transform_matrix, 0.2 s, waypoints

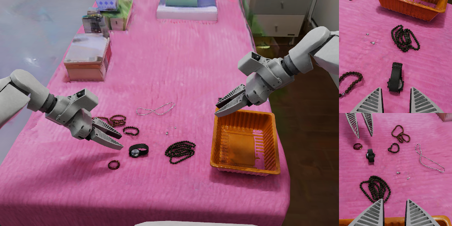R 639 -97 167, 10 66 -75, 99 -17 -1, 33. L 571 232 78, 11 -66 -74, -96 -27 9, 42. Camera -57 21 805, 72 5 -69, 5 -100 -2
right matrix: 0.135 0.985 0.104 0.639 0.733 -0.170 0.659 -0.097 0.667 -0.013 -0.745 0.167; gripper: 0.033
left matrix: 0.256 -0.960 0.114 0.571 -0.700 -0.266 -0.663 0.232 0.667 0.090 -0.740 0.078; gripper: 0.042

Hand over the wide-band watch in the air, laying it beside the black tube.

right matrix: 0.067 0.996 0.051 0.621 0.753 -0.084 0.652 -0.084 0.654 -0.006 -0.756 0.175; gripper: 0.035
left matrix: 0.256 -0.961 0.105 0.569 -0.702 -0.259 -0.663 0.231 0.664 0.096 -0.741 0.075; gripper: 0.044
